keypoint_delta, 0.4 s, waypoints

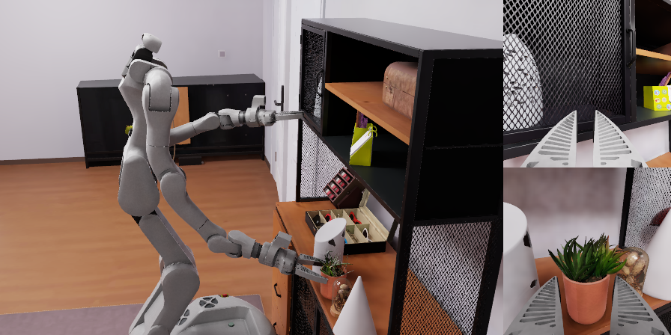R 260 952 1527, 95 23 -20, -21 0 -98, 96. L 209 523 2093, 96 -11 -26, -26 -1 -96, 29. Base. Camera 1039, 0 34 94, 100 0 0

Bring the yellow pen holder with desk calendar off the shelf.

R458426515484505547524506533 L500500500498500496501500504 B500500500
